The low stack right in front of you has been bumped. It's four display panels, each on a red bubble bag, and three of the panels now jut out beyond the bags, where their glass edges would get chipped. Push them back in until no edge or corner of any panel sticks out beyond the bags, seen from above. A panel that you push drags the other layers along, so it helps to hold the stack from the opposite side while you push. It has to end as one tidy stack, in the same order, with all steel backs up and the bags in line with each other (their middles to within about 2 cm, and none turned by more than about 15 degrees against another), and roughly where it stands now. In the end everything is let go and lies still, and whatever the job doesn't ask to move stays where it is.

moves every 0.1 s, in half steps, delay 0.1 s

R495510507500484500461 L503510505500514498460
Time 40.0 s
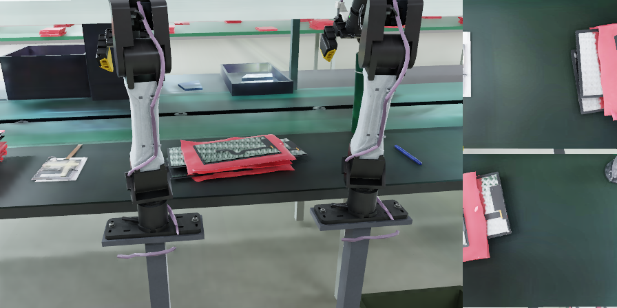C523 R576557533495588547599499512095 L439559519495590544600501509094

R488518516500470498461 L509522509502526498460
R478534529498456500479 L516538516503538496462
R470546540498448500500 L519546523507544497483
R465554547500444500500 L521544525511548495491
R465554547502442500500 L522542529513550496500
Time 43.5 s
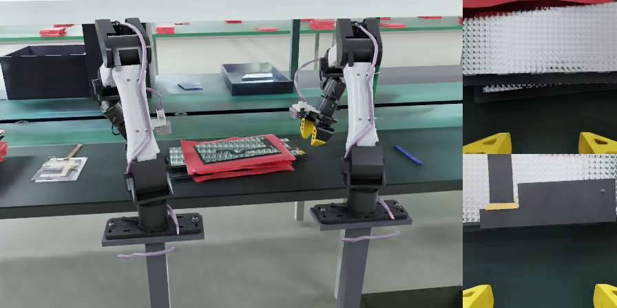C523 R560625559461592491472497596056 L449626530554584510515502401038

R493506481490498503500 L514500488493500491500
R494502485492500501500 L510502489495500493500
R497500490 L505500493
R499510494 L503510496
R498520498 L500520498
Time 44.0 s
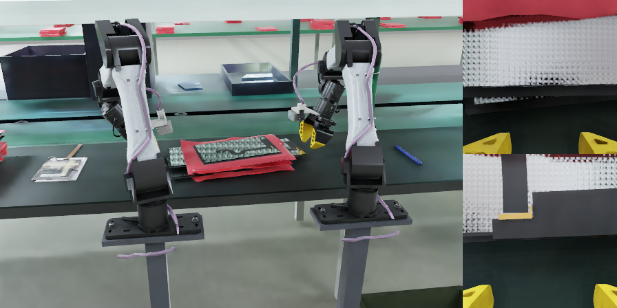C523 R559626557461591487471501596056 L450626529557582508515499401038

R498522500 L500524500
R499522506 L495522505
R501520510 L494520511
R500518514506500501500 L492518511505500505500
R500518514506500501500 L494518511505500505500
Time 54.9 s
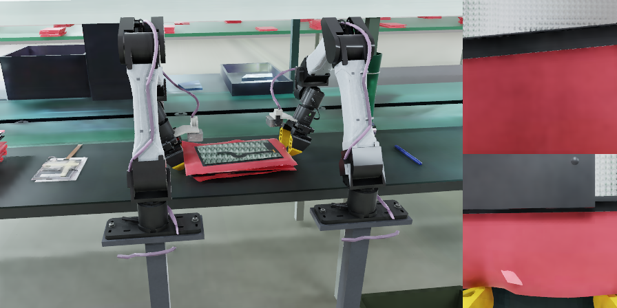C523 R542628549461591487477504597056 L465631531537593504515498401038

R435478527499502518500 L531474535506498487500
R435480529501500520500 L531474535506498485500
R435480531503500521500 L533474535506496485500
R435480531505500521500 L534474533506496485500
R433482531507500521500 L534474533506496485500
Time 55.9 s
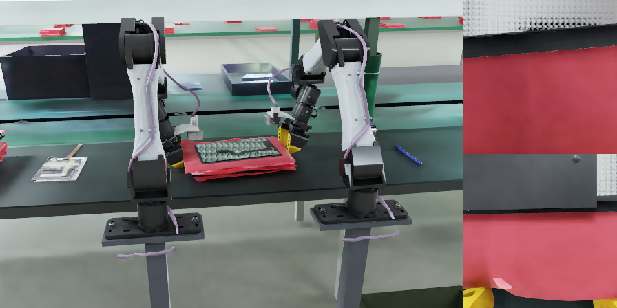C523 R541628551462591483477508597056 L464631534536593503515497401038

R457486520510502516500 L521480511505494491500
R463488519510502512500 L515482506505494493500
R465488519510504512500 L515482506505494495500
R465488517510504512500 L515482506505494495500
R465488517510504512500 L515482506503494494500
R463488517510502512500 L515482506503494492500
R463486517508502511500 L515482506503494492500
R463486517508502513500 L515482506503496492500
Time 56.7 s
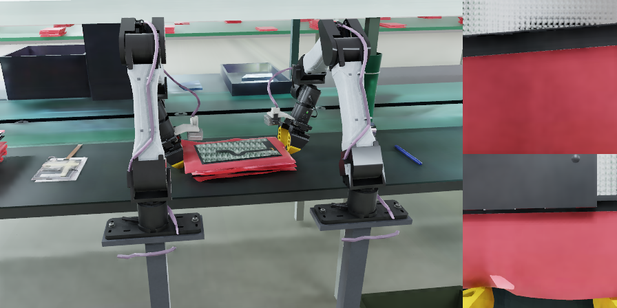C523 R541628551462591485477507597056 L464631534536593504516498401038

R463486517508502513500 L515482506505498493500
R463486517508502513500 L515482506505498493500
R463486517508502513500 L515484506505500493500
R463486515508504513500 L515484508505502493500
R463486515506504513500 L515488506503502492500
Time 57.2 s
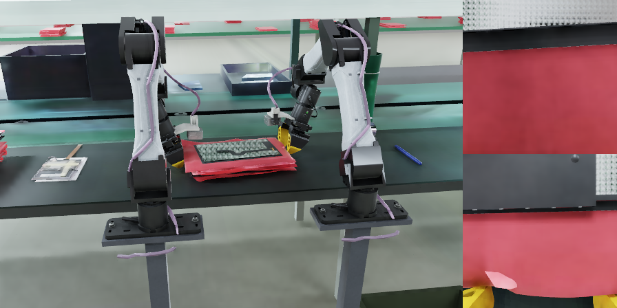C523 R541628552463592485477506597056 L464630533535594505519498402038

R462486513506504513500 L513488506503502492500
R462484513506504513500 L513488506503502492500
R462484513506504513500 L513488508505504493500
R462484513504504513500 L513488508505504493500
R462484511504504513500 L513488508505504493500
R462484511504504513500 L513488508505502493500
R462484513504502515500 L511490508503502492500
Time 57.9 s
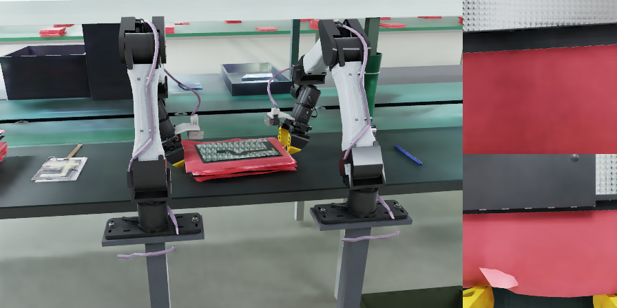C523 R542629553464592487477504597056 L465630534535593505519498402038

R460480508504502515500 L509492505503502494500
R461480506502502514500 L509494505503502494500
R461480506502502514500 L509494505503502494500
R461480504502502514500 L507494505503502494500
R461480504502502514500 L508494503501502494500
R461480504502502516500 L508494503501502494500
R461480504502502516500 L507494505503502494500
R461480504502502516500 L509494507503502494500
R461480504502502516500 L507494507503502494500
R461480504502502516500 L507494505503502494500
R461480504502502516500 L507494505503502494500
R500500500500500500500 L500500500500500500500
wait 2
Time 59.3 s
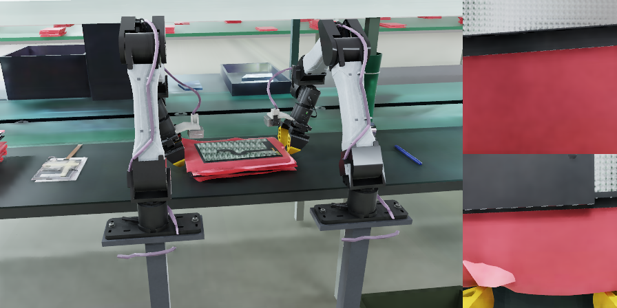C523 R542629554464593488477503597056 L465629534536593506519499402038

hold
R496498499
R496498499
R496488499 L496504499
R496480499 L494508499
R492472497 L484508496
R486464496499500504500 L473508494
R479462493497498508500 L463502491
R471460492497498510500 L453498487
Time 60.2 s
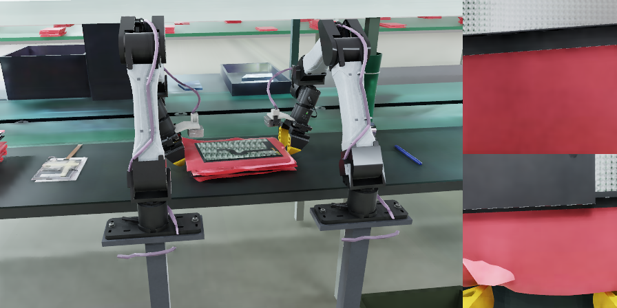C523 R542629553465593488477504597056 L465629534538592507519500402038

R467460493498498512500 L458486482
R465462491498498512500 L465474477499502510500
R469464491498498512500 L471452476503502510540
R469464491498496512500 L469436473505500511540
R492466499501498508500 L470428469503498510537
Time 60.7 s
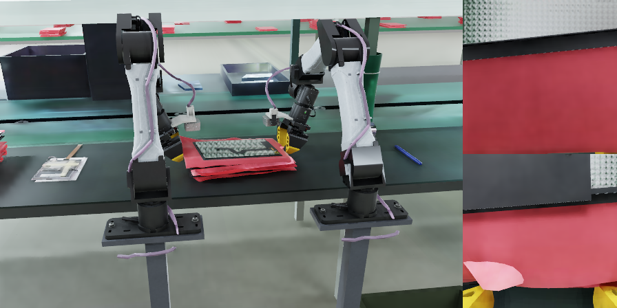C523 R541629553465593488478505597056 L464623534541590511520503402067

R513470506502498502500 L472426470501498510517
R523462507 L471424474501498510509
R533456511 L469424475500498512500
R535430499507506505500 L464430473498496516500
R534404489511512506500 L462432470495496518500
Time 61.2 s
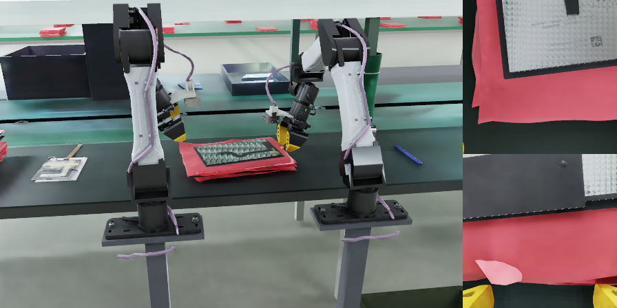C523 R542626553463592486477506597056 L467602532546587519520511403093

R530370476517518509539 L460438472495494518500
R525344469521524511539 L460442472495494518500
R520352473519526511521 L459456474493494517500
R522374475515526508500 L457470478493494519500
R519402479509522507500 L456482480493494519500
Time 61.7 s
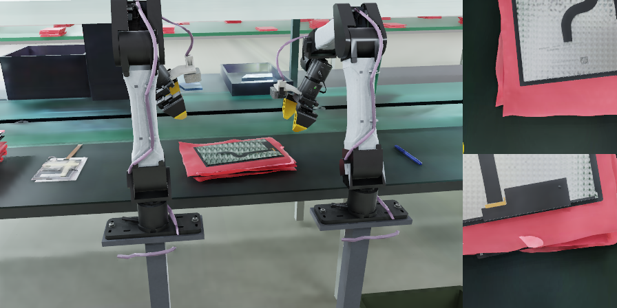C523 R543605549457590500487493599094 L468588530548585523520515403093

R521430483505518505500 L454496483491494521500
R520436487506516503500 L454502485493494521500
R519436493508514503500 L451506489493494521500
R519434495510514501500 L451508491495494521500
R520432499512512502500 L451508493495494521500
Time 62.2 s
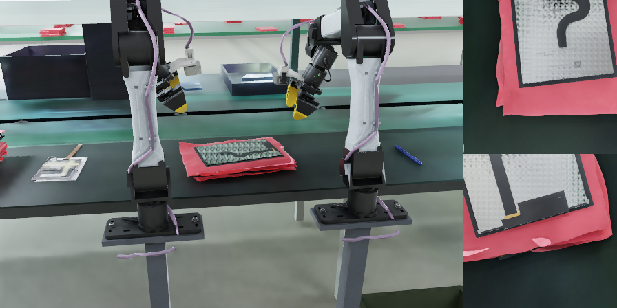C523 R544596546454589504495493600094 L468584529548585522520514403093

R520434503514512502500 L450508495495494521500
R520440505514510502500 L450510495495494521500
R520444505514510500500 L450510495495492521500
R518444505514508500500 L451514493495492521500
R518444505514508500500 L450512495495494521500
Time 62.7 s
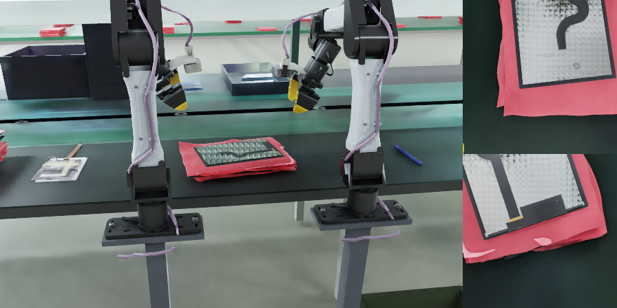C523 R544591545453588507500492600094 L469582529549584522521514403093

R518444505514508500500 L450512495497494522500
R517452507514508500500 L450514495497494524500
R519456507512506500500 L448516495497494524500
R519460507512506500500 L448516495495494523500
R519462509512504500500 L452516495495494523500
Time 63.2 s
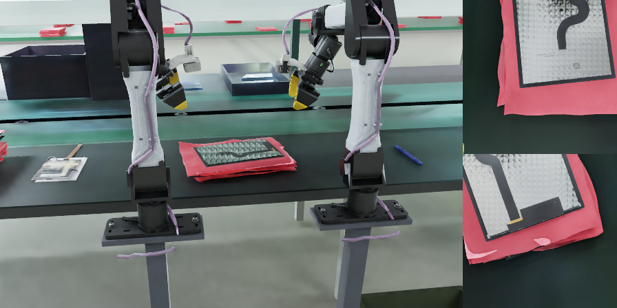C523 R544588544453588508502491600094 L467582528548585523522514404093

R517464509512504500500 L462516497497498522500
R517464509514504498500 L472516498497500518500
R515468506512504498500 L478514499496500514500
R510478503508502499500 L484512498497498510500
R506492503 L490508499497498506500
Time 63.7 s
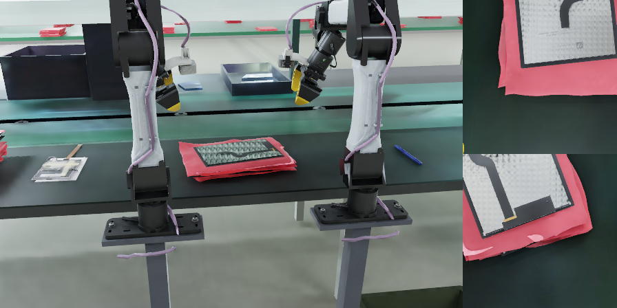C523 R546584545453587513504487599094 L463583528542588523522515404093

R504504503 L496506501
R502508500 L498504502
R502508500
R502508500
R502508500 L502502502
R502506500 L502502502
R502506500 L504502501
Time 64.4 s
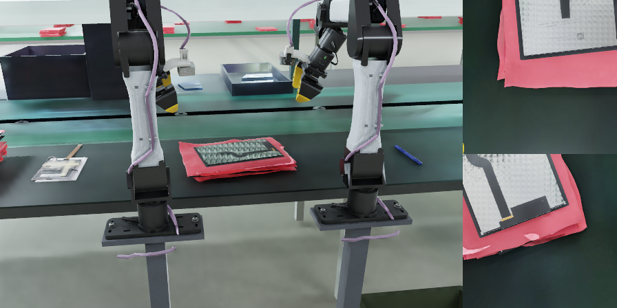C523 R546583545453587515504485599094 L462584528539589522522514404093

R502506500
R502506500
R502506500
R500506500
R500504500
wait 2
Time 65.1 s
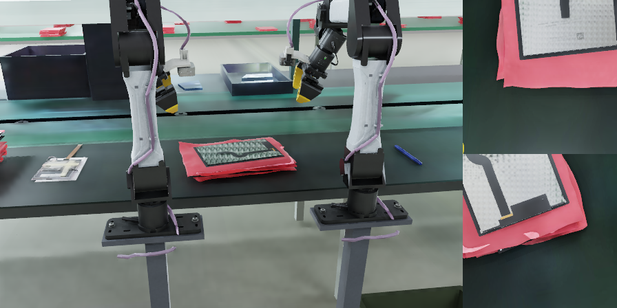C523 R546583546453587514504486599094 L462584528539589522522514404093

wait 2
R499524494497496508460 L503522492499502490460
R497548490494492515460 L504544488499502480460
R496574487491488523460 L505570482498504473460
R489580492494486527460 L502578486500504470460
R484570498498486530463 L505570495506506473463
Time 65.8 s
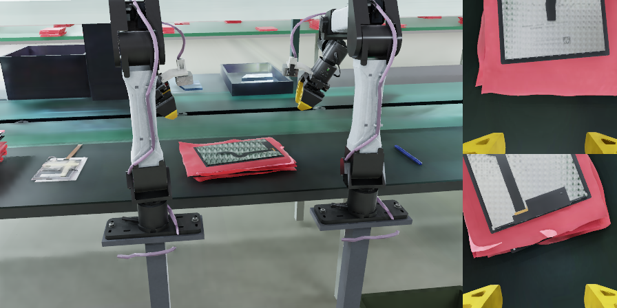C523 R548595542448585506502495600027 L463593524549585518525507403026

R482566499502486531482 L507572497508508471482
R482566501503486533500 L507576497508508471500
R484564500504488531500 L507572497508508471500
R484568500501486533500 L507574495508508471500
R484564500501486533500 L507570495509508469500
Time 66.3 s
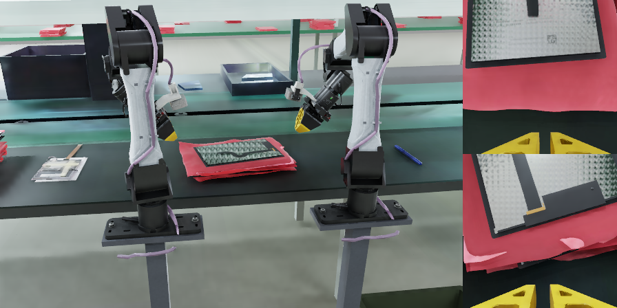C523 R547611540436577497496500600008 L463609521564575516524501403006

R486552500502488531500 L507562495508506473500
R486544496502490529500 L505552495508506475500
R486532496502492527500 L507542495509506479500
R486528496503492523500 L505536495509504481500
R486520496501494518500 L505528493506504485500
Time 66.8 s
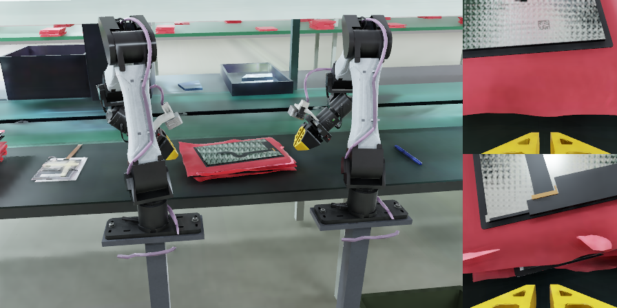C523 R547623539427568491489502599008 L464620520575564516522498402006

R488514496502496516500 L505524493504502488500
R490510497500498514500 L505520495503502490500
R490512497498500512500 L505522491501502492500
R491512495498500512500 L503522490501502492500
R491512495499500510500 L501520490501502494500
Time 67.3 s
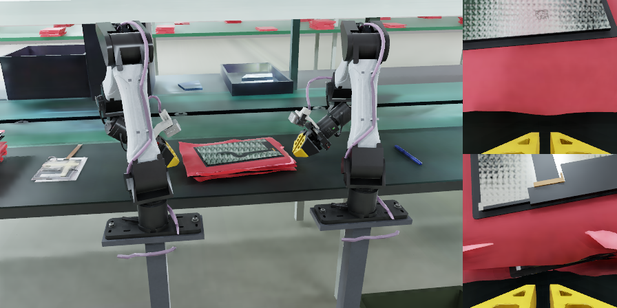C523 R546626539425565490487501599008 L464623520578561516521499402006

R492512497499500510500 L503520490
R492510497499502508500 L503518490
R492504497499502508500 L503514490
R492498497499502508500 L503510490
R494494499497502508500 L503506490
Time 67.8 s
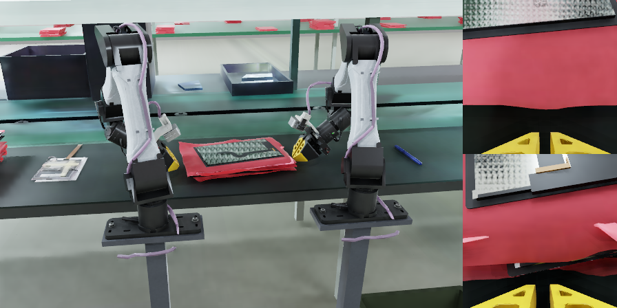C523 R546629539424564490486500599008 L464626520578560517521500402006

R492494497497502508500 L503504490
R492494497497502508500 L503504490
R494494497497502506500 L503504490
R496496497 L503502492
R499498496 L503500494
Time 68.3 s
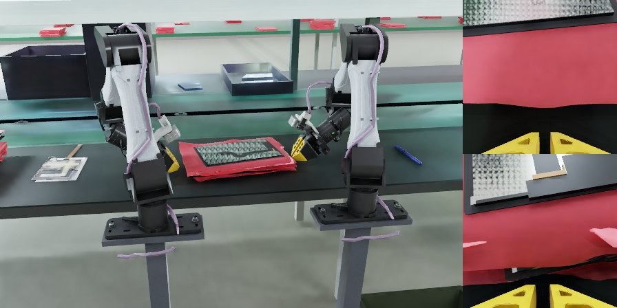C523 R545629539422562490487500599008 L464627520579559516520500402006

R499500496 L503498496
R499500496 L501498496
R501500496
R501502494
R501502496
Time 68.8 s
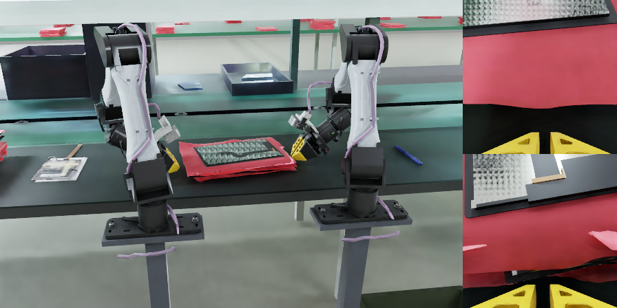C523 R545629539422562490487500599008 L464626519579559516520499402006

hold
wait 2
R498500502 L508500503
R494500501500500502500 L516500504
R492500501 L521500505
R490500501 L525498510
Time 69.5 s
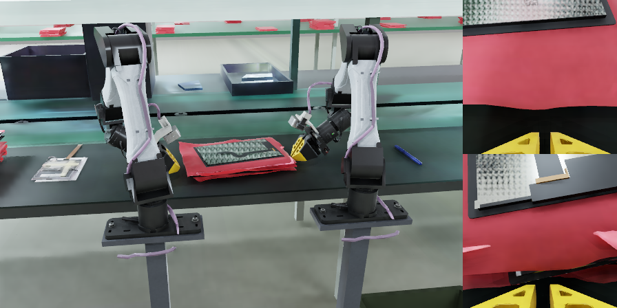C523 R545629538422561490487501599008 L466627518580559515521497402006

R486496498499500504500 L524492514504500499500
R480492497499500506500 L520488517506500499500
R477490495499498510500 L518484519508498497500
R469486491496498512500 L516484516508498497500
R462482486494498515500 L516482514508500497500
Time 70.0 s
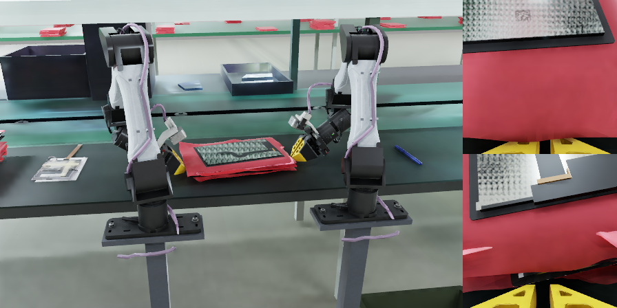C523 R545629538421561489488502599008 L470627518581557514520495402006

R452480481493496517500 L514482514508500497500
R447478478493496519500 L514480514508500497500
R445476478493496519500 L512480514508500497500
R446476480493496517500 L514478512509500495500
R448474480495496518500 L516476512509500493500
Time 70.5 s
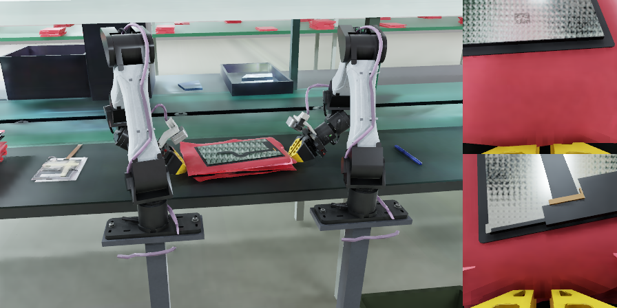C523 R542629536420558488488504599008 L470627519581556514520495402006

R445472478495496518500 L519476511507502493500
R443470478495496520500 L521474511507502491500
R443470478495494520500 L521474511507502491500
R443470478493494519500 L521474511507502491500
R452474483496494514500 L515478510507500495500
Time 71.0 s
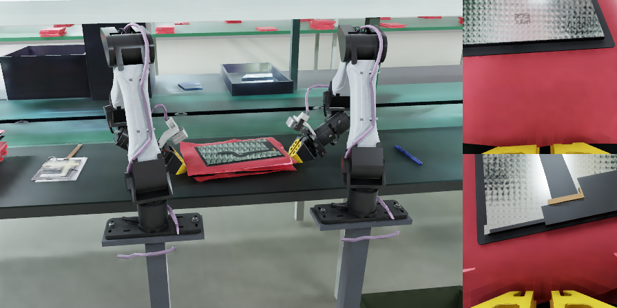C523 R542629536420558489489504599008 L470627519581556514520495402006

R461480488499494510500 L508482511508500497500
R473486494501496504500 L502486512508500501500
R484492502504496501500 L494490511507500505500
R497494506507496497500 L484492510507500507500
R510498512507498493500 L475494508507500509500
R524488516507498495500 L465486505505490511500
R538478518507498495500 L457478504500480512500
R534452529510498485500 L464462497498468516500
R525434534513498478500 L478452487492460515500
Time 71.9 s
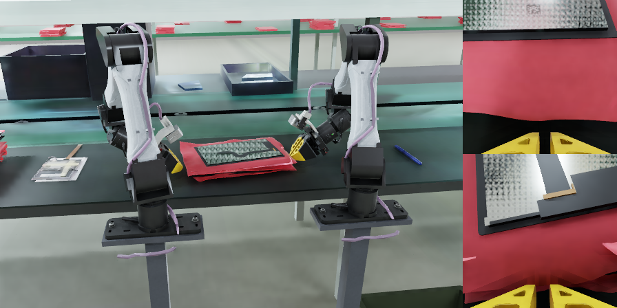C523 R546627538420559491491503600008 L465625518579558521529495404006

R513416534514498470540 L498452486490458515500
R507398535517500466540 L507458493490456515500
R504404531515500468540 L510470499490460513500
R506410527513502467540 L520476503490462513540
R509412523511504467539 L523478505490460513540
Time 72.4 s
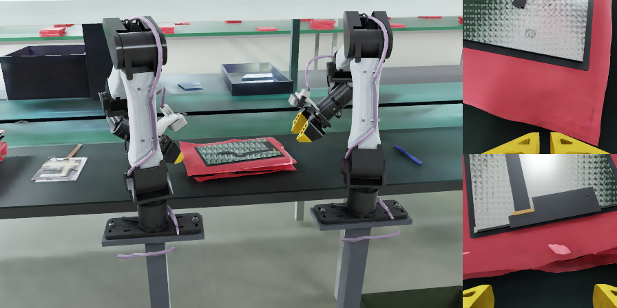C523 R547611545430571496490495599075 L469616513570563534550491414024

R509414522511506467520 L523480505492460513540
R509404523513506466505 L529482506492454513531
R509400523515506464500 L533484511492450513521
R509416520514506470500 L526488514494454513506
R510418516514506470500 L530488518496446514500
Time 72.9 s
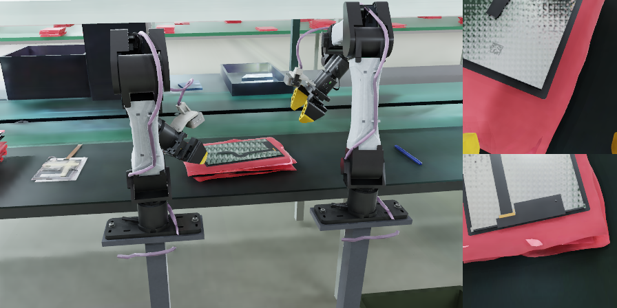C523 R548596550442582502491492599094 L480614506560570538564486424075

R510418512512506469500 L536490519496438514500
R508434511514504476500 L550490517498432514500
R507454507512504484500 L549486523500424512500
R508476499508504489500 L545484535505416511500
R506480503507502491500 L545482539507412509500
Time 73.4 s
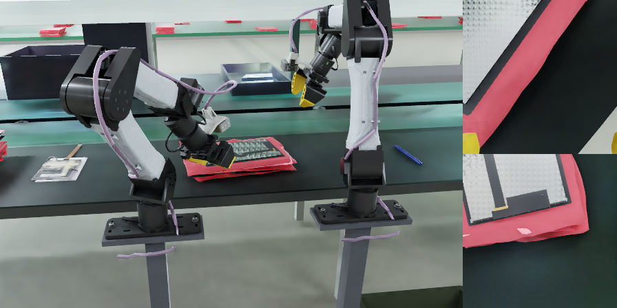C523 R548589551451587504492491599094 L494617499542582539580487441075

R503478507511500494500 L547476549511412506500
R503478508511500494500 L554468558518412503500
R501476510513500496500 L554474560520414501500
R499478510513500496500 L555480556520418499500
R499486508508500499500 L547492553518420499500
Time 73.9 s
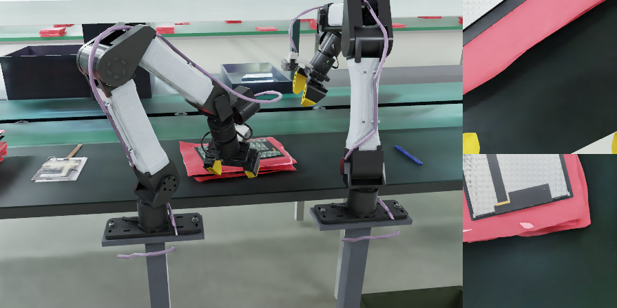C523 R549587550453588505492490599094 L504622499515589542596497472075

R499494508 L540496548519426497500
R501502508 L526488542521442495500
R501504506 L521488537519448495500
R499506504 L517490535517452496500
R500506502 L521492535516458498500
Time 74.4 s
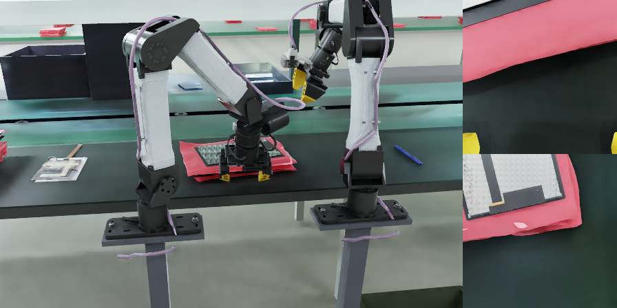C523 R549585551454588508492487599094 L509628502494591542600503508075

R500506502 L518494531518468499500
R500506500 L514492530519478497500
R500506500 L512490530521486497500
R500506500 L514486530521490497500
R500506500 L516490533521492497500
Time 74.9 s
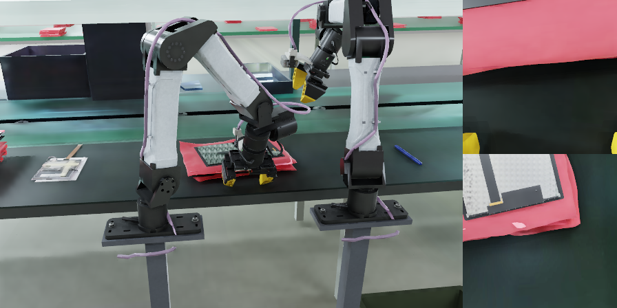C523 R549585551454588508492486599094 L510631503489591540598504520075

R500506500 L514496530521494497500
L512498530518496499500
L508498525516496498500
L507496523516496500500
L505496519514498500500
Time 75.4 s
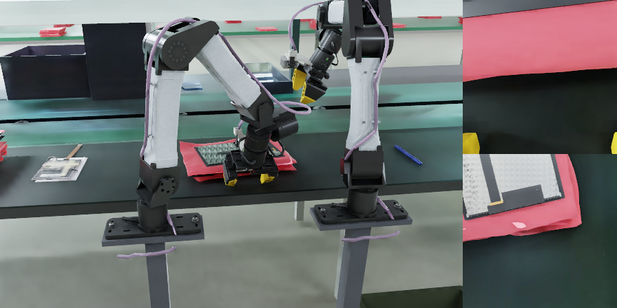C523 R549586551454588508492487599094 L511631504489590542598502521075

L505496519514498502500
L503496519514496502500
L502496516512498502500
L502496514512498502500
L502496514510498501500
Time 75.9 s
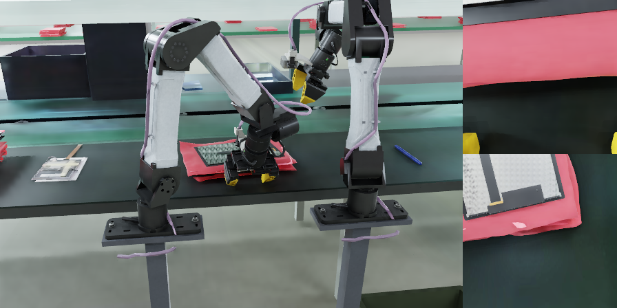C523 R549586551454588508492487599094 L511631505489589544598501522075

L501496510508498501500
L499496506506498501500
L499496504
L500496502
L500496502
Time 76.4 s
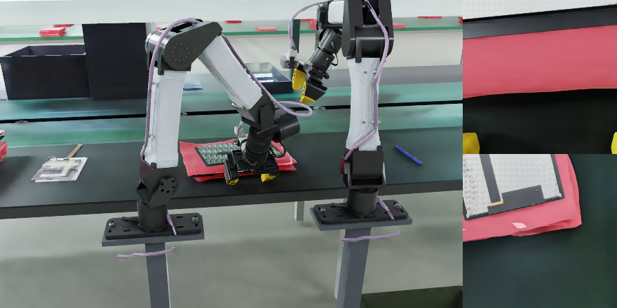C523 R549586551454588508492487599094 L511631506488587547597501523075

L502496500
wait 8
L499498506486502496500
L499498510473504492500
L500498512461506490500
L502500514453508487500
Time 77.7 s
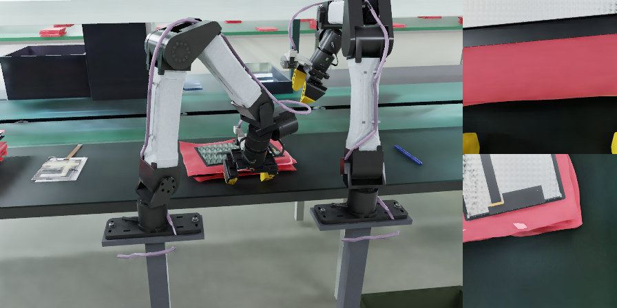C523 R549586551453588507492487599094 L510630508489591541597501524075

L507502509457512488500
L508508503461514490500
L505506507477512495500
L505502519491508495500
L508496531503504494500
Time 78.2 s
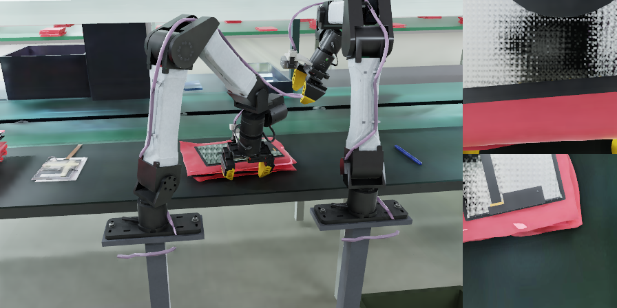C523 R549586551453588507492487599094 L510630510493597524598502521075

L508490542509502493500
L509488550513500494500
L510486558515498494500
L507486564517498494500
L509486566517496494500
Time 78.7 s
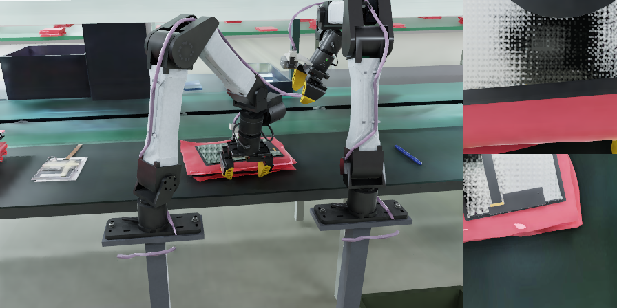C523 R549586551453588507492487599094 L509630511493597523598502519075

L508486568519496493500
L508486570519496493500
L508486570521496493500
L508486568521496493500
L509492548513498494500
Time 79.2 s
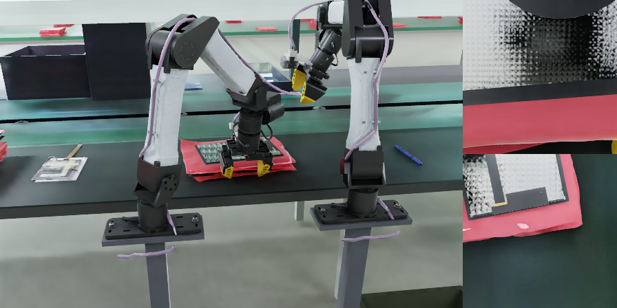C523 R549586551453588507492487599094 L509630512493597522598503519075

L510498530507500495500
L509504509501500494500
L509508491493502495500
L511494479495502495500
L513482466495502495500
L507448469499500496518
L499414476501498494518
L480384499505496495510
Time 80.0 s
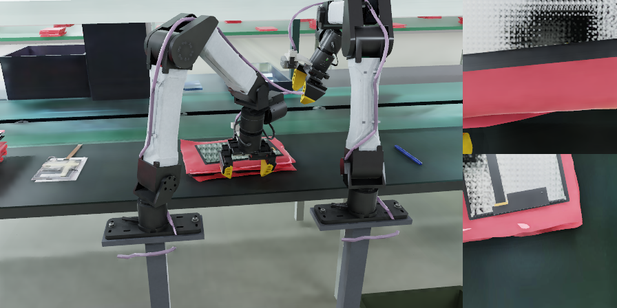C523 R549586551453588507492487599094 L509625508493598521598503518093

L467370517507496497500
L446374527506496499500
L423384531
L407396531501500506500
L404402533501504506500
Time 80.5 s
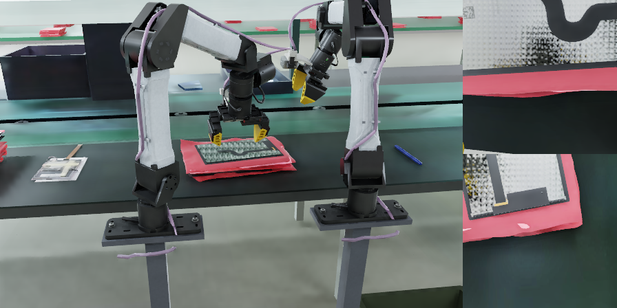C523 R549586551453588507492487599094 L500602514494596526597499523093

L402410536503506505500
L403414541506508503500
L413424542506508501500
L432436539504510501500
L451448533502512498500
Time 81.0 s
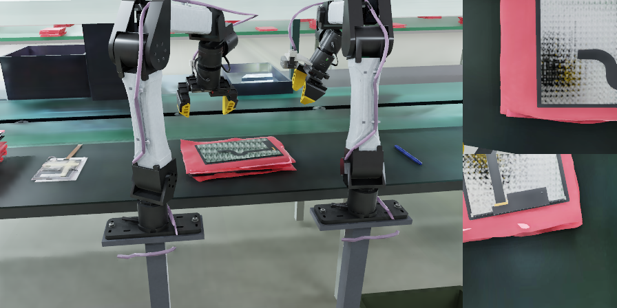C523 R549586551453588507492487599094 L481587524490595529596502527093

L468462524503512496500
L476472523501510496500
L483480522499510496500
L488480525501508494500
L491482523501506494500
